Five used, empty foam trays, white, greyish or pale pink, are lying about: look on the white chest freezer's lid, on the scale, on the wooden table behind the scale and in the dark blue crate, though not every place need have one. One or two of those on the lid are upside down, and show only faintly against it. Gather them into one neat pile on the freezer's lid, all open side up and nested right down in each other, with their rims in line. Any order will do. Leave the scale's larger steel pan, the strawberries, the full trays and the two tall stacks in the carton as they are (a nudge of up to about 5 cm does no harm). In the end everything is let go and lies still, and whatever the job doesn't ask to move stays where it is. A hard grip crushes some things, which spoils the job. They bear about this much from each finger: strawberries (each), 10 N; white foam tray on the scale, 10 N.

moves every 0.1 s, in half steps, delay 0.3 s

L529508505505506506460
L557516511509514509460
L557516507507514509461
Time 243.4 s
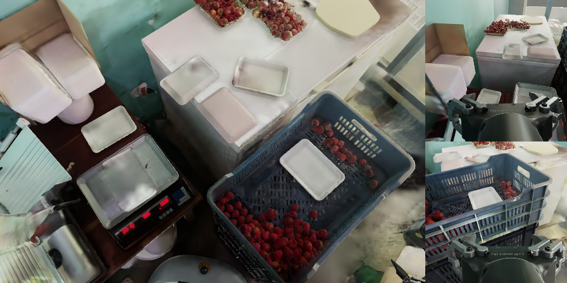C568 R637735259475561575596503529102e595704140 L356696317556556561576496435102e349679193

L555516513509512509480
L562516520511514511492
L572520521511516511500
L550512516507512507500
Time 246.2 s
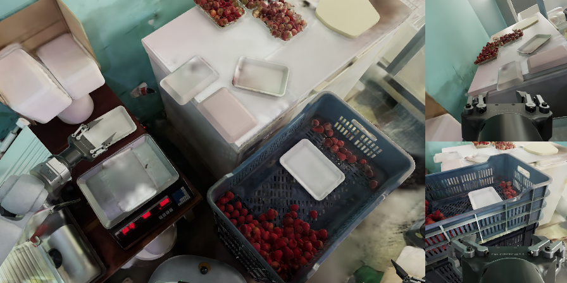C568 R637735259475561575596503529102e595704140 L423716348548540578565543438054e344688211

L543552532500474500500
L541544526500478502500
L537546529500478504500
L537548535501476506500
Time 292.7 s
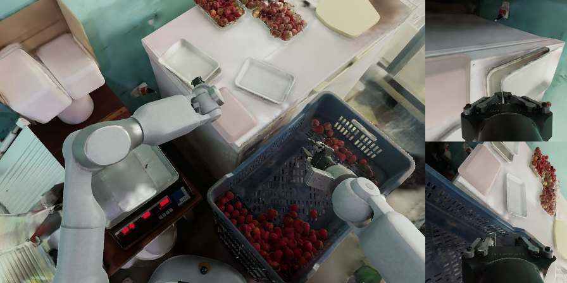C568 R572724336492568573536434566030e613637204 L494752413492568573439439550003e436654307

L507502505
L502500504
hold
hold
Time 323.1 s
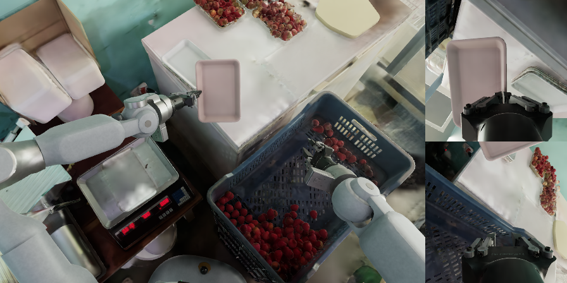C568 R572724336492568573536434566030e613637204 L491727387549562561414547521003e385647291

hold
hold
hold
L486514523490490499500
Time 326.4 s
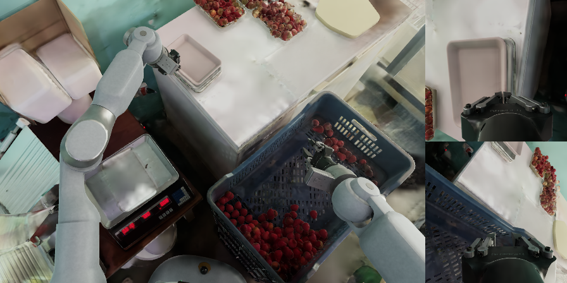C568 R572724336492568573536434566030e613637204 L469751424524592532437540433003e424671311

L504502498
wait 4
L500514498
L500530498498500498500
L498526498498500500510
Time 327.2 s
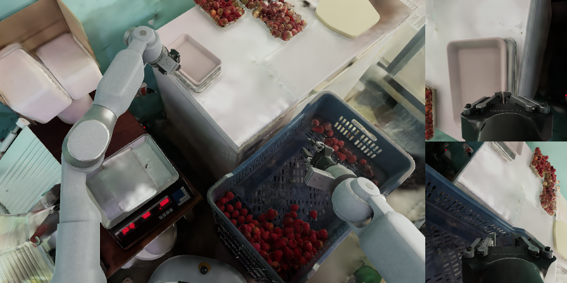C568 R572724336492568573536434566030e613637204 L469751424524592532438540433003e425671311

L498508502500500500510
L500494504502500500508
L498496504
L498496502
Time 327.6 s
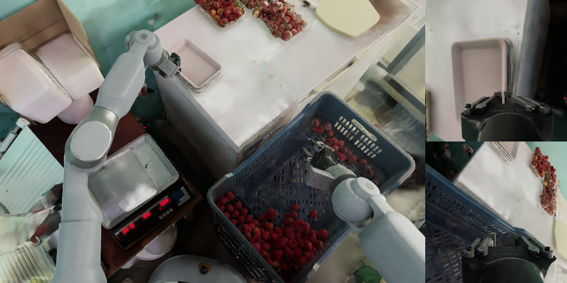C568 R572724336492568573536434566030e613637204 L469755423524592531438539432007e425673311

L496496502
L496496502
L494484497
L491472491
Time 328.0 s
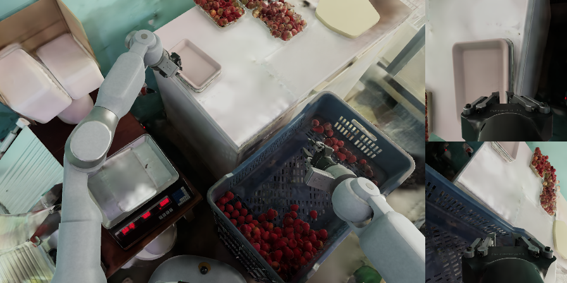C568 R572724336492568573536434566030e613637204 L469755424525592531438540433012e425673311

L493456491508496495500
L497452490513490493500
L503472488508494495500
L515496485
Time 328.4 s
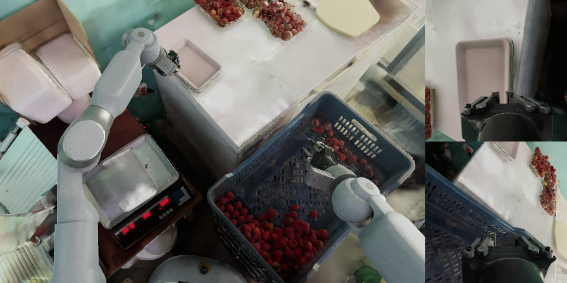C568 R572724336492568573536434566030e613637204 L468750423525591533439541432012e421670311

L509506493
L502502498
hold
hold
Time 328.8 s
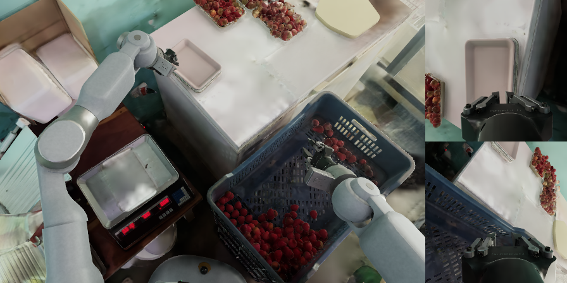C568 R572724336492568573536434566030e613637204 L467745422526589538443546432012e413665309

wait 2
L520510522508496495500
L538518545517492490500
L538522537513492493500
L531528529508494495500
L529526531506496495500
L518526522
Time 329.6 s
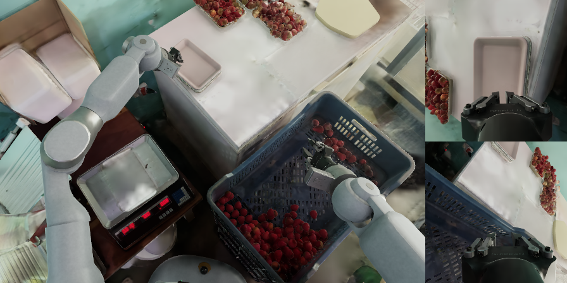C568 R572724336492568573536434566030e613637204 L472748427528585545447553434012e416668310

L510520519
L510518519
L511522513
L509516511
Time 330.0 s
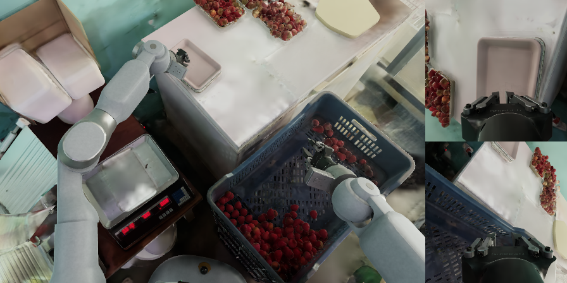C568 R572724336492568573536434566030e613637204 L477753432529583549450556434012e422673311

L503512508
L500512502
L500512500
L500512500
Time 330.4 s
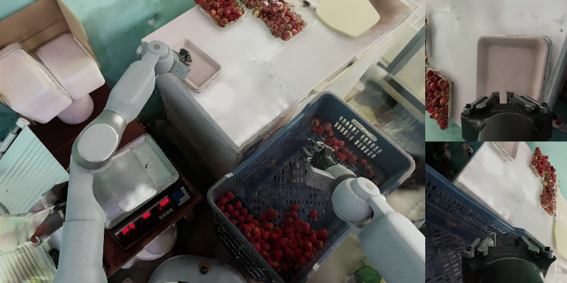C568 R572724336492568573536434566030e613637204 L479757435528582549450556434012e428677312

L502510500
L504510498
L502510500
L502510498
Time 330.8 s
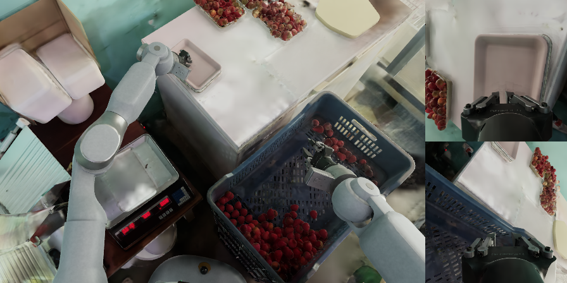C568 R572724336492568573536434566030e613637204 L479759435528582549450556434012e428679312

L500508498
L500508496
L500508496
L502508496
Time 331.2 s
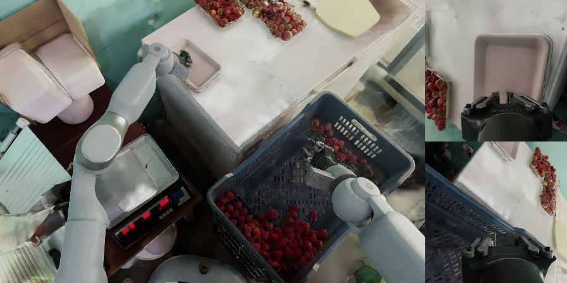C568 R572724336492568573536434566030e613637204 L479759435529582549450557434012e429679312

L502508496
L500508496
L500506496
L500506496
L502506496
L502506496
L497482494
L495458490
L484438483506500497500
L476430476512502495500
L468456455511506493518
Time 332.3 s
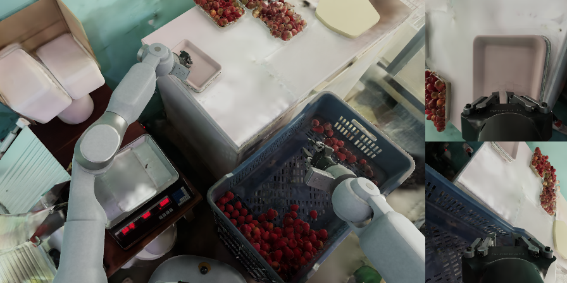C568 R572724336492568573536434566030e613637204 L479759434529583548450556434012e426678312

L473472444515510491518
L477486450511508493513
L477484450511506493518
L480476456513506491516
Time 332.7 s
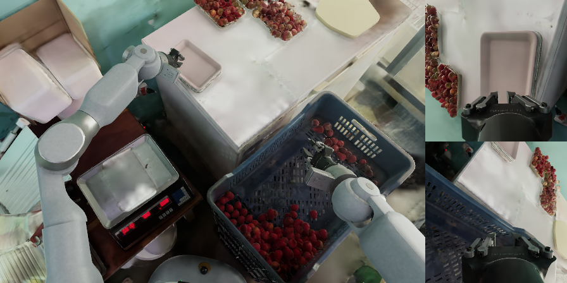C568 R572724336492568573536434566030e613637204 L471748430532577555452563439022e408668308

L470480459511506491511
L490486475508504495500
L492484481506504495516
L490480481508504495515
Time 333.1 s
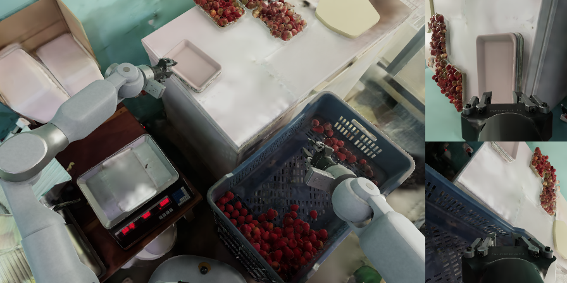C568 R572724336492568573536434566030e613637204 L464746421538570560453571447042e391666301

L480484484508502495511
L491488485506502497500
L491486489506500497500
L491484493
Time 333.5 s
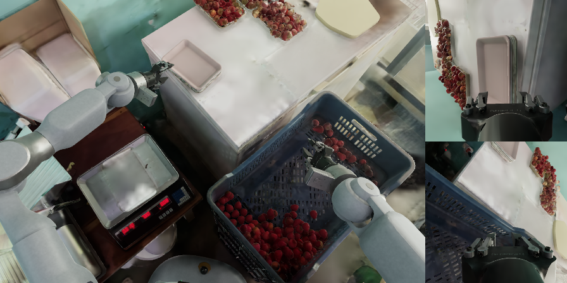C568 R572724336492568573536434566030e613637204 L461744416541567562454574451057e383666296

L493488495504502498500
L493486495
L491488495504500498500
L493486495
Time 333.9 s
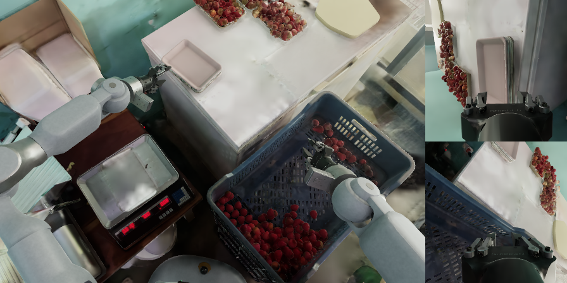C568 R572724336492568573536434566030e613637204 L459743414543564563455576453059e379666293

L496490498
L498488504
L500490504
L500490504
